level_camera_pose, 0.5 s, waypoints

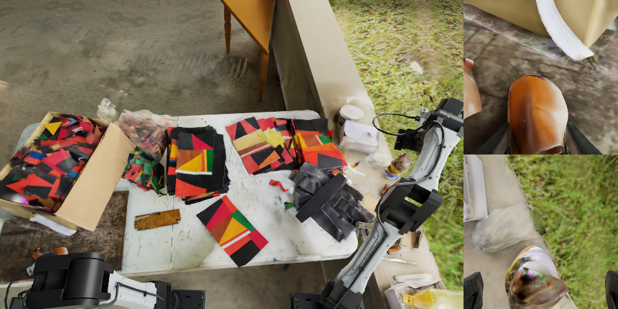R 594 803 564, 21 92 34, 93 -8 -37, 87. L -519 939 240, -36 44 82, 91 -1 40, 38. Camera 970, 0 83 56, 100 0 0
R648701391521592534593492463087 L370735310464544582591499540038

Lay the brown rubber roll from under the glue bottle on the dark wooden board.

R648703389519594530593493463087 L370735310464544582591499541055
